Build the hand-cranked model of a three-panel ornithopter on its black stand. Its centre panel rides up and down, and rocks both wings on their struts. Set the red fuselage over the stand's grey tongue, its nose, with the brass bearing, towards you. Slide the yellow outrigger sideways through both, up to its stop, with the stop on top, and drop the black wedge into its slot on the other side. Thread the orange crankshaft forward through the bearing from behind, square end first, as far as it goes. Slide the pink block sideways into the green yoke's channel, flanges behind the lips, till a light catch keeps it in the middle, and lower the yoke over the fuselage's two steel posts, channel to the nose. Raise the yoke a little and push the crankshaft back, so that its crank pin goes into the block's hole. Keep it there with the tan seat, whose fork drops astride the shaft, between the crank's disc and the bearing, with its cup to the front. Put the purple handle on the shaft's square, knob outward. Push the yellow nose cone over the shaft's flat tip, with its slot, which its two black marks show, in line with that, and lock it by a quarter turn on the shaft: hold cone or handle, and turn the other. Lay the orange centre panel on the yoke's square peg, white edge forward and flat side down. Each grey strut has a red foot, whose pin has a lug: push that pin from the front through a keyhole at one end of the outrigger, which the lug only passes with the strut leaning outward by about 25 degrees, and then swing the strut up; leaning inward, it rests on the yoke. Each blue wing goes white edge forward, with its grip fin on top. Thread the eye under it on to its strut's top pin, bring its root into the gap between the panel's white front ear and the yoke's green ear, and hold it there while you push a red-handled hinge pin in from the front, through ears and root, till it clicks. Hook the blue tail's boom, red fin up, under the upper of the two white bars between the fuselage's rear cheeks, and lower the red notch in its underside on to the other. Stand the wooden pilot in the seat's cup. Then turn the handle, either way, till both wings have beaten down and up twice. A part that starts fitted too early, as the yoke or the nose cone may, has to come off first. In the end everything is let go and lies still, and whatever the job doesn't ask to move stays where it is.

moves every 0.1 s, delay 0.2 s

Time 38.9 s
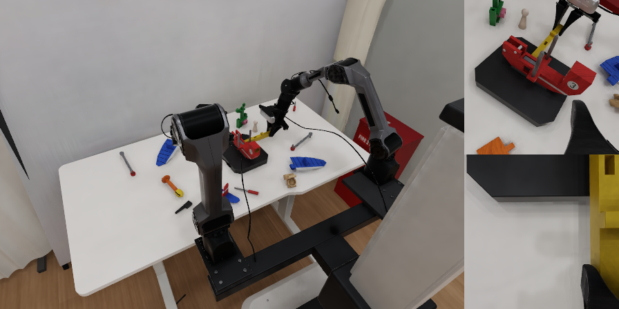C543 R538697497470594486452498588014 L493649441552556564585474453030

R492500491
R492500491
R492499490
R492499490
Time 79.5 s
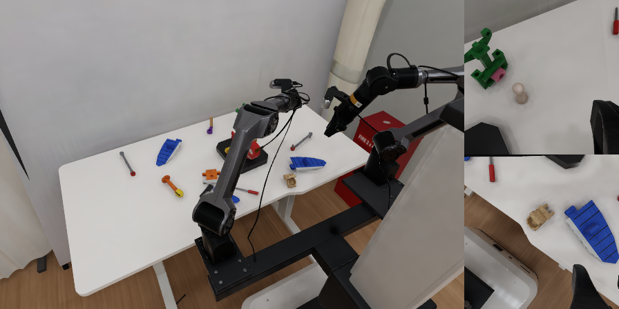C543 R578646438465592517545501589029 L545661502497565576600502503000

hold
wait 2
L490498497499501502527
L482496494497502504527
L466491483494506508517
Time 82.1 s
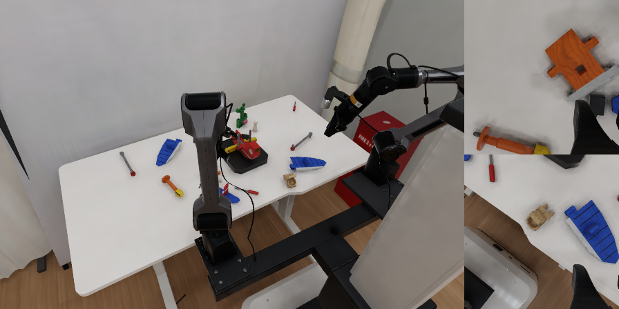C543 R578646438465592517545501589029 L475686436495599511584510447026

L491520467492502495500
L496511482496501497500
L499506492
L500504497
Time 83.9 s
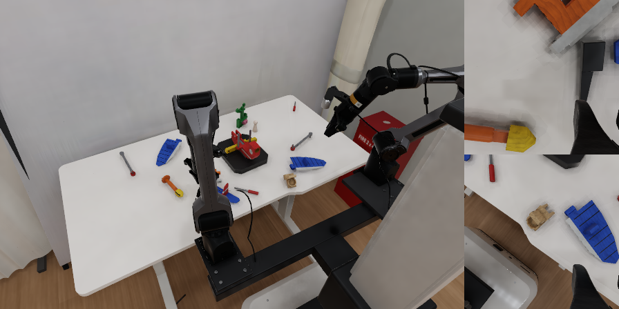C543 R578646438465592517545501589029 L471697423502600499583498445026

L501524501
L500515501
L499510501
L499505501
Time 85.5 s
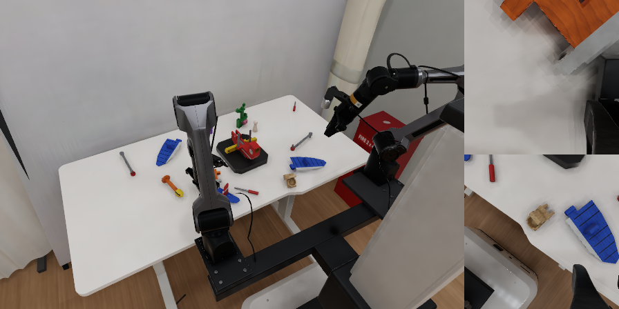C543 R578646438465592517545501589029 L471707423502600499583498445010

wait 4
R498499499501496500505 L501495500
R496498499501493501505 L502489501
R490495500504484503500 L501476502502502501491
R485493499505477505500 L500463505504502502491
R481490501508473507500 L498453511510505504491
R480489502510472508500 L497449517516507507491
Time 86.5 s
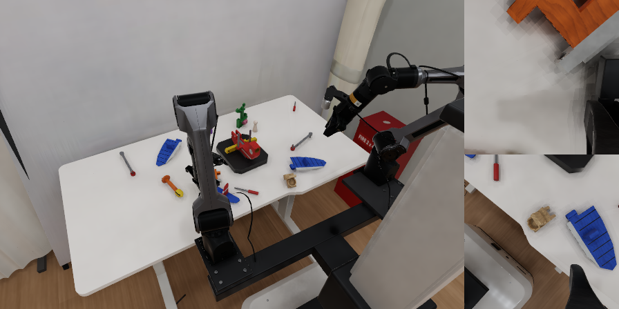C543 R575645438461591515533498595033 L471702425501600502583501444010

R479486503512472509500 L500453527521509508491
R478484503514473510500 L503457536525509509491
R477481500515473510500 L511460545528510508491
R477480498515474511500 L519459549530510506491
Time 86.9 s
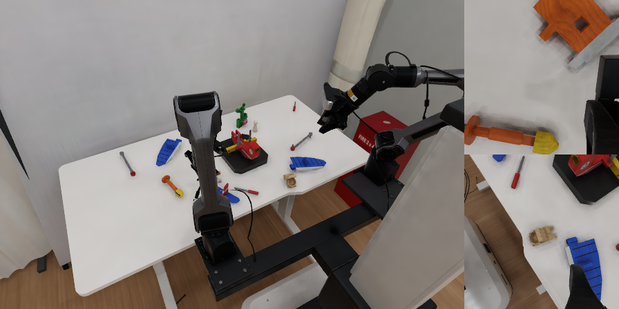C543 R568640439448584512499485599033 L471686434493597525576521438010

R477478497516475511500 L529457548530512502491
R477477497517475511500 L536454545530513499491
R479477499517477511500 L544452539529513499491
R486484500512485508500 L531465525520508499491
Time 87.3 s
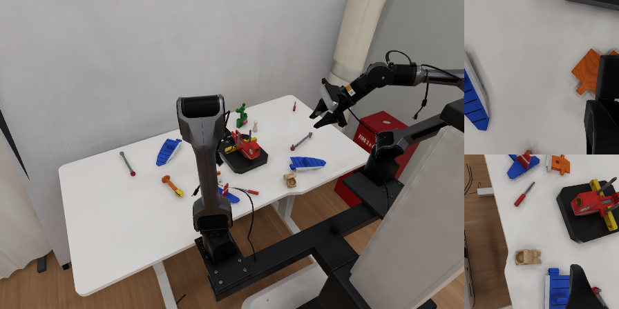C543 R561635438437577510476468592033 L479676446495586551567541438010

R492491500506493505500 L517478513511504499491
R496496500 L505488506505501499491
R498498500 L502491503503500499491
R499498499 L502491503503500499491
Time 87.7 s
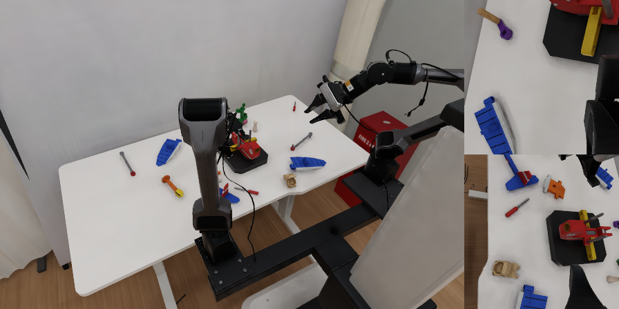C543 R558631438431572509467457584033 L486669452500578563562549439010

R499498499 L502492503503500499491
L501493503
L501496502
L501497501
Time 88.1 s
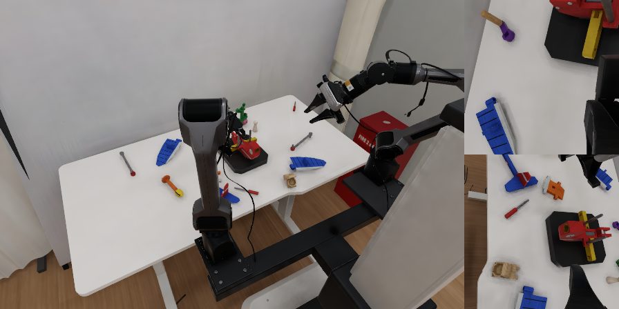C543 R558631438431572509467457584033 L486668452500576564563550441010

L500498501
hold
hold
hold
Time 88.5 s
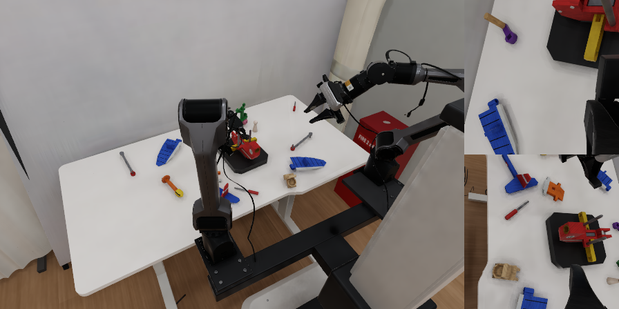C543 R558631438431571509467457584033 L487667453500576565563550441010

R498497501502498501500 L507497503503503499491
R495494501505495502500 L515495506506506497491
R493491501508493504500 L532484513512511496491
R492490501509492504500 L546475517517515494491
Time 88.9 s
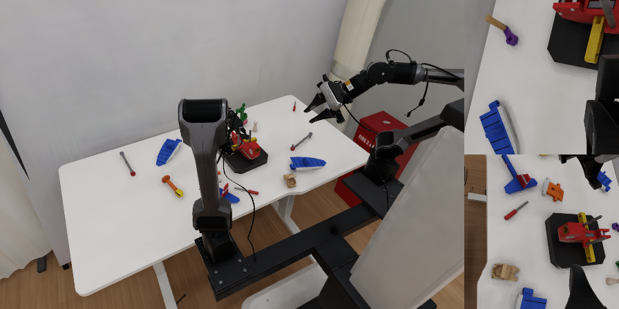C543 R557630438430570509466455583033 L488666454502574567562552441010

R494494500506494503500 L559469515519519493491
R497497500503496501500 L564466510519521491491
L566466501517522489491
L567466494515523487491
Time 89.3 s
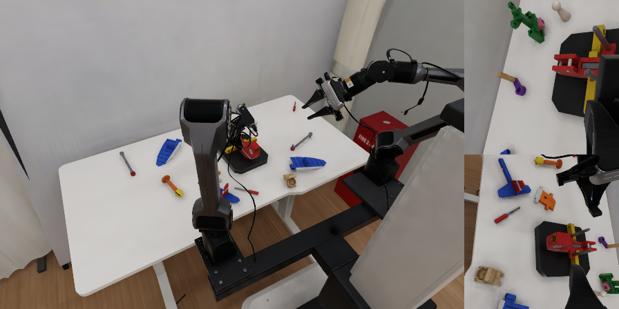C543 R555627438426567509462447576033 L506657459521558578555559441010

R500502499 L566467484512524485491
R500503499 L564468477510525484491
R500502499 L560472469507526484491
L557475463504527484491
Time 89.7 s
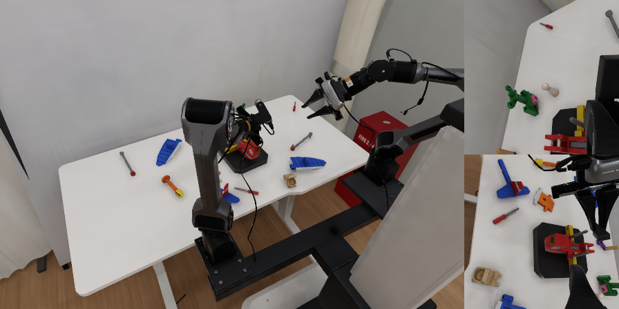C543 R555627439426566509462447576033 L528646455551540577547561437010

L544482467502522488491
L531488473500516491491
L516494484499509495491
L507498492499504497491
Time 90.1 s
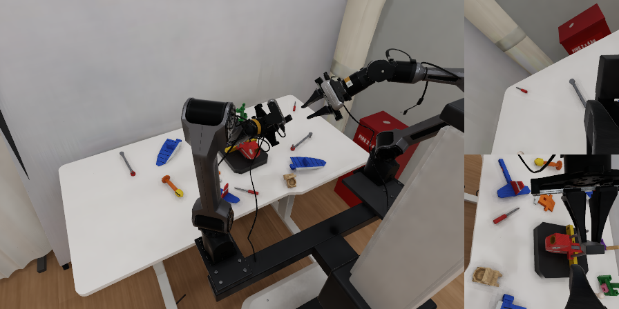C543 R555627439426567509462447576033 L543638444574528562539558428010

L502500497
hold
hold
hold
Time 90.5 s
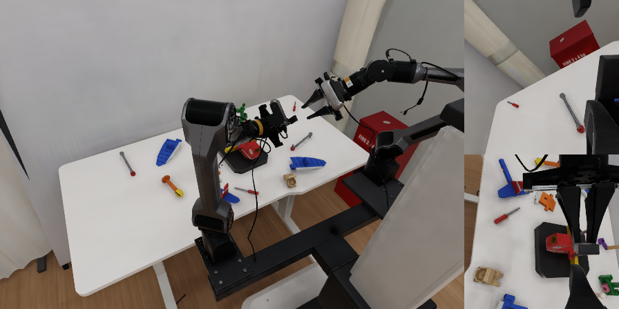C543 R555627438426567509462448576033 L545637443577526559537556426010

R494506502502501501500
R489511503504502502500
R483516504504502503500
R480520505503501503500
R484516503502501502500
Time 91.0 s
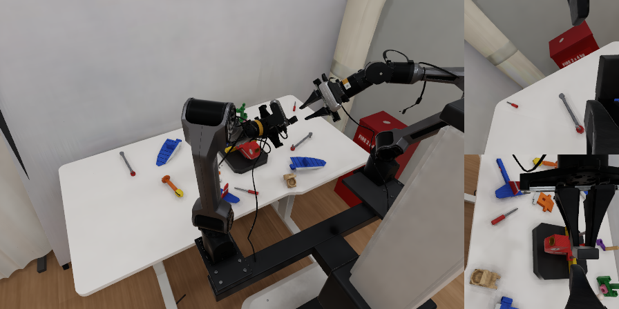C543 R552629439426566511463445575033 L545637442577526559537556426010

R489511502
R494507501
R498504501
R500504500
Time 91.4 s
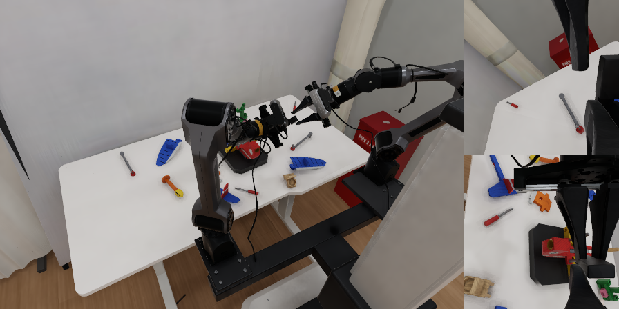C543 R547633440425565513464444575033 L545638442577526559537556426010

R501504500
R501504500500500501477
R501504500500500500477
R500502500501500500489
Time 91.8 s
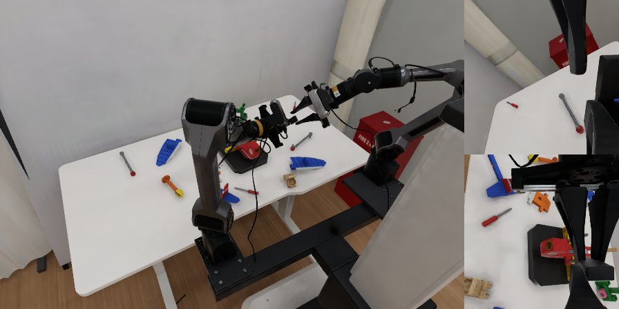C543 R547634440425565512464445575022 L545637442577526559538556426010

R500500500501500501492
R500500501500500501492
R500500501501500500492
hold
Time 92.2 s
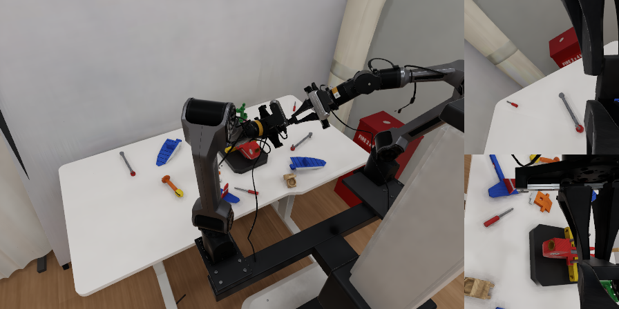C543 R547634440425565512464445575019 L545638442576526559538556426010

hold
hold
hold
L500500500
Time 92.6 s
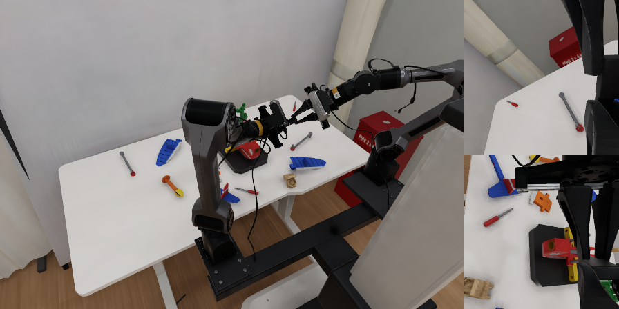C543 R547634440425565512464444575019 L545638442576526559537556426010

L500501500
L500501500499500500514
L500501500499500500511
L500501500500500500507
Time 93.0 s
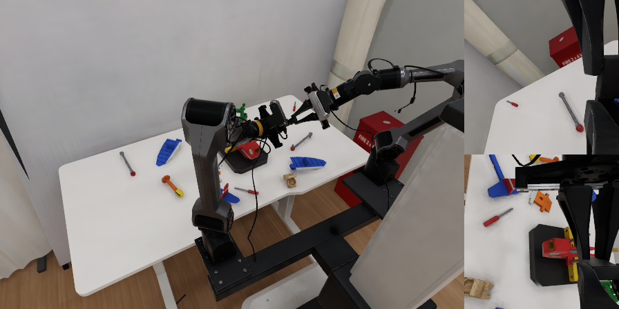C543 R547634440425565513464444575019 L545638442576526559538556426012

hold
hold
L499502500
hold
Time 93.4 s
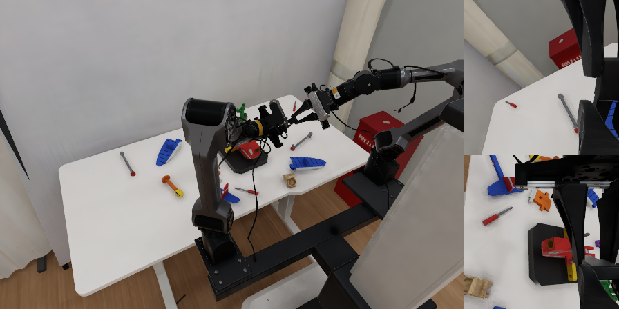C543 R547634440425565513464444574019 L545638442577526559538555426020

hold
hold
hold
hold
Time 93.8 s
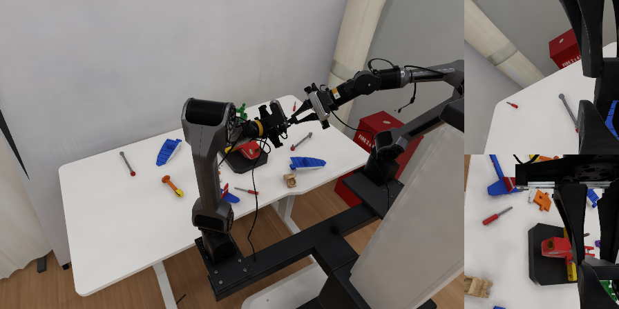C543 R547634440425565513464444574019 L545638442577526559538556426020

L494500496
L489498492
L481495486
L476489482
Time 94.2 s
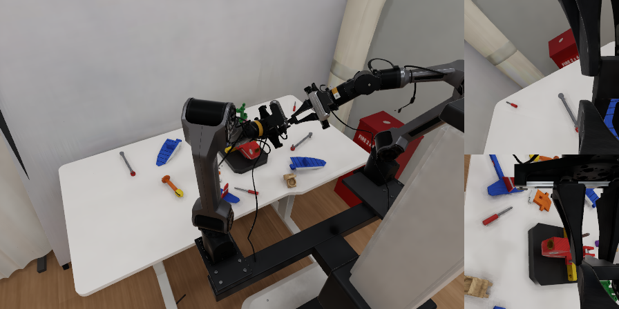C543 R547634440425565513464444574019 L544639441577527558537556426020

L482490485
L489492490
L495494495
L497495497
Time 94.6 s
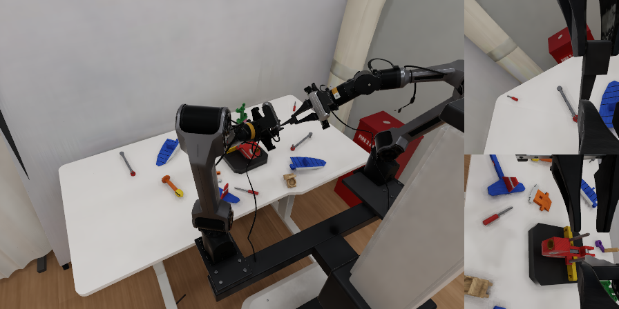C543 R547634440425565513464444574019 L538637437576527559537556426020

L498495498
L498496498
L498495498
L498496499
L499496499
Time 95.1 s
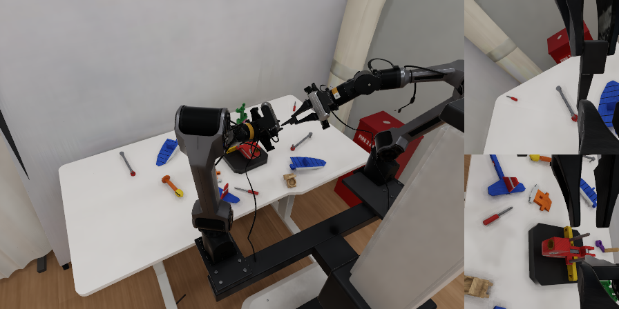C543 R547634440425565513464444574019 L538636437576527559537556426020

L499498499
hold
hold
hold
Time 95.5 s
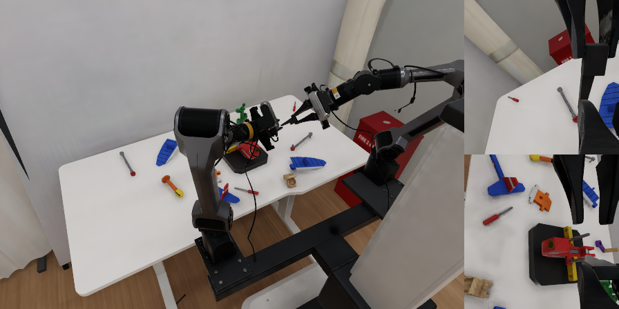C543 R547634440425565513464444574019 L537635436577526559538556426020

hold
R493496504497503500490 L496504502498498501500
R485492507494505500490 L491509503496496501500
R467487514487512498490 L478523506490492501500
R453485520481518497490 L466536510484487502500
R443487526478523497490 L456547511479484502500
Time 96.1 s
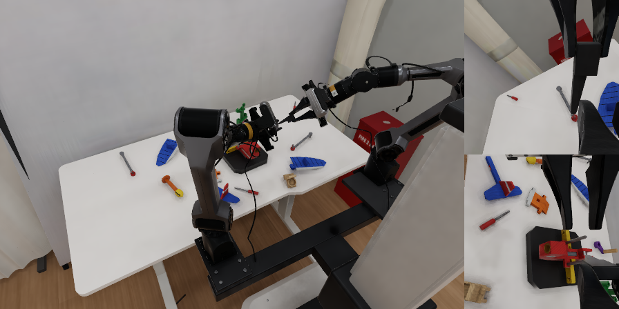C543 R542631441426566512467448579019 L535637437575527560540553426020

R440492529479525496490 L452554510476482501500
R440500531480526496490 L448554508477481500500
R440506531480527496490 L446552506479480500500
R445514530481528496490 L446549503481480500500
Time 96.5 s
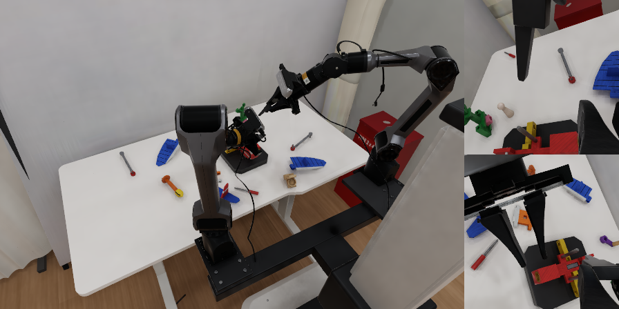C543 R522627450432572515489470595019 L520650441563541566555536425020

R450521530482528496490 L447547499482481499500
R464532527483529494490 L458538497485485499500
R475540524484528492490 L468530496488488499500
R486546521485529491490 L483520496492494500500
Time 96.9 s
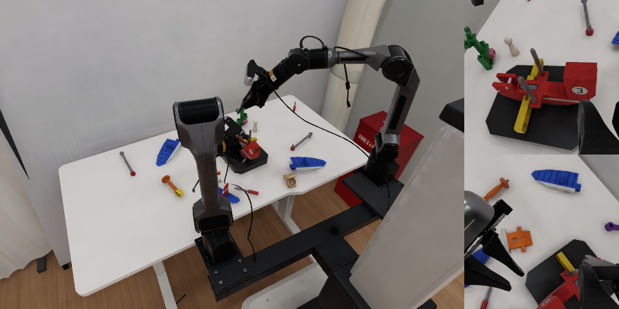C543 R504634460441578519519491598019 L502663442549552570571522433020

R493549520486529490490 L492513497495497500500
R497550520488530490490 L497510498496499501500
R499550520490530490490 L498509498497500501500
R502550520492531491490 L498509498497500501500
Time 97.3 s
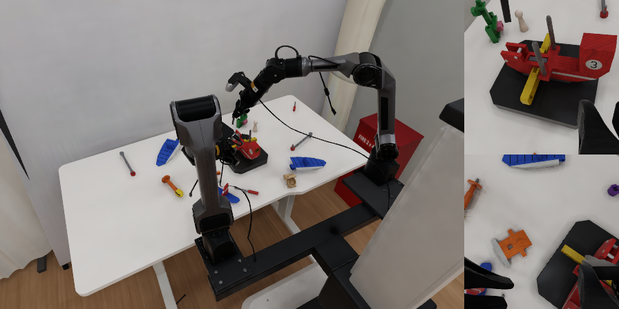C543 R500650465457588521549503587019 L499666442546555570575519436020

R504549520493532491490 L499509498497500501500
R505547519495530492490 L499506499
R507545518497529493490 L499504499
R507534514499521495490 L499502500
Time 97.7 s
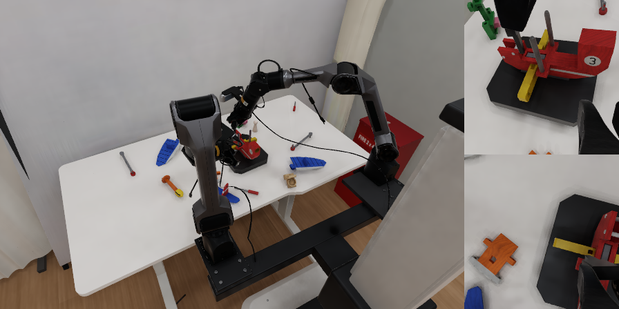C543 R500667470474593525576504565019 L498668441546557569575517436020

R506524510500514497490
R504511507501506498490
R502503506502503499490
R502500505
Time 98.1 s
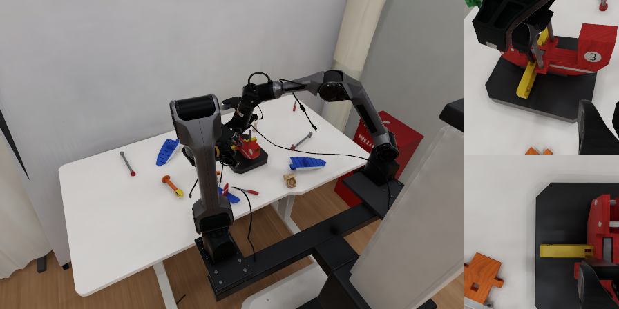C543 R502677473483595527587502549019 L498668441545557568575517436020

R503500505
R503500505
R503501505
R503501503
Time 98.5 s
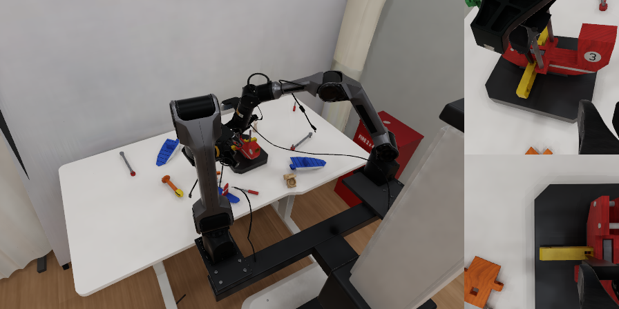C543 R502677473483595528587501549019 L498668441546557568575517436020

R502501502
R502501501
hold
hold
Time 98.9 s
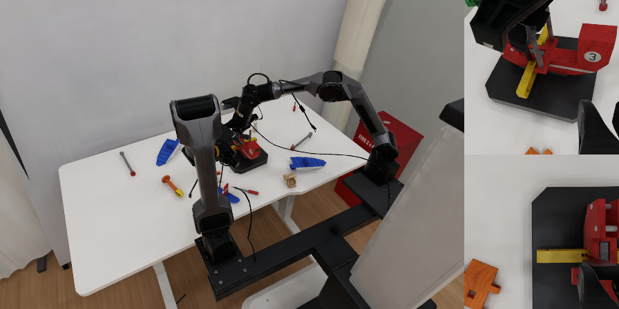C543 R502677474484594529587500549019 L498668441546557568575517436020

hold
R499501498
R498501497501499499490
R499503499
R500503502
R500504502
R501505502
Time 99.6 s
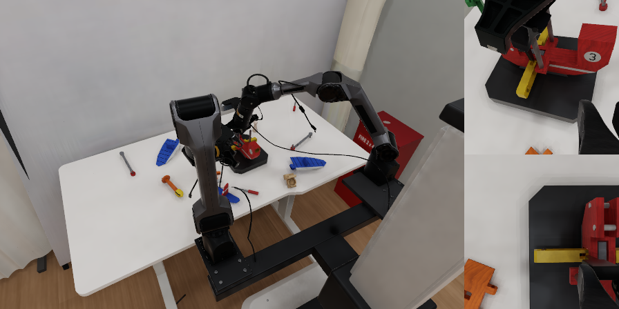C543 R502677474485594529587499548019 L498668441546557568575517436020

R501506501
R501506501
R500505500
R500505500
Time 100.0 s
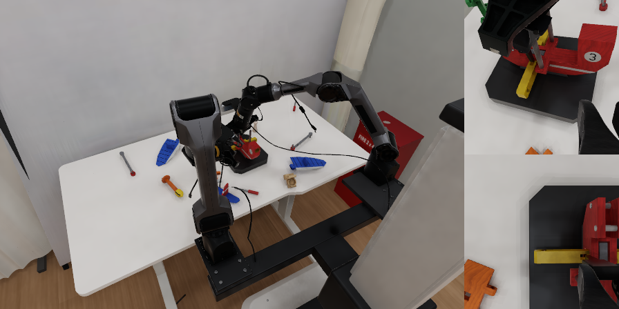C543 R502678474484594529587499549019 L498668441545557568575517436020

R500505500
R500505500
R500507500
R500510500
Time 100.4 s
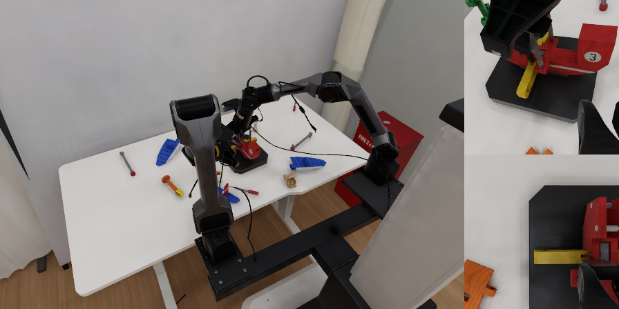C543 R502679474484594530587499549019 L498668441545557568575517436020

R500510500
R500507500
R500505500
R501503500
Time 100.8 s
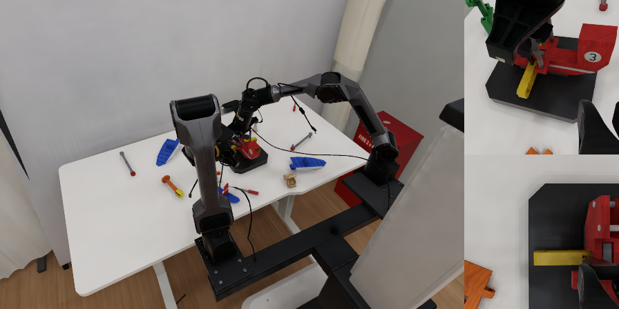C543 R502681474485594530587499549019 L498668441545557568575517436020

R500503500
R500503500
hold
hold
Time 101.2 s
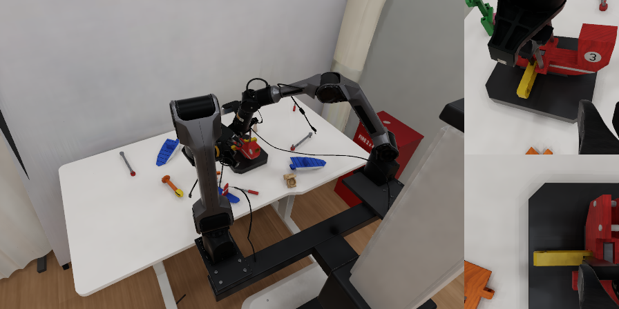C543 R502681474484594530587499549019 L498668441545557568575517436020

hold
hold
hold
R500503500
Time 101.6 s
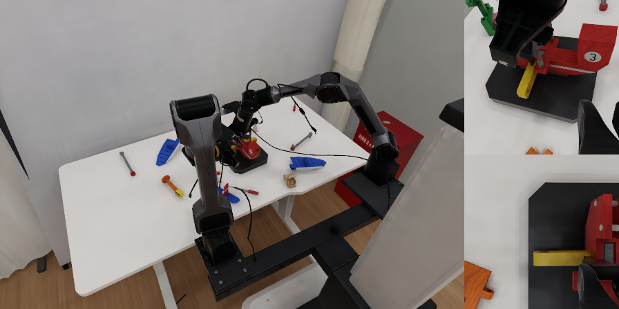C543 R502682474484594530587499549019 L498668441545557568575517436020

R500506500
R500506500
R500507500
R500507500
R500506500
R500504500
